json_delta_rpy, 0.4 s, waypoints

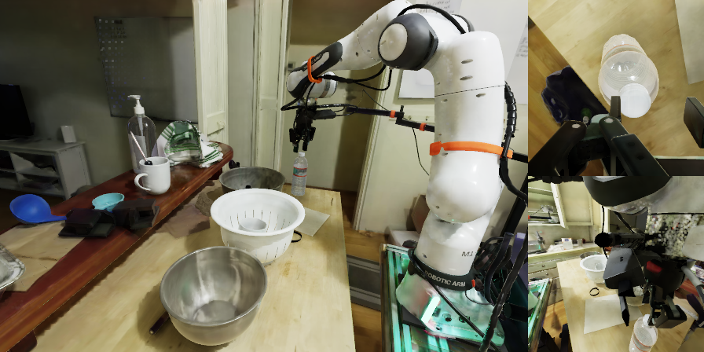R 472 -413 216, 3 1 -100, 45 89 2, 54. Camera 212 636 512, 35 -86 -37, -92 -39 4

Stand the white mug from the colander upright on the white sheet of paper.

{"arm": {"position": {"x": -3.9, "y": -6.7, "z": 22.6}, "rotation": {"roll": -0.1, "pitch": 1.0, "yaw": -0.9}, "grip": 0.62}}
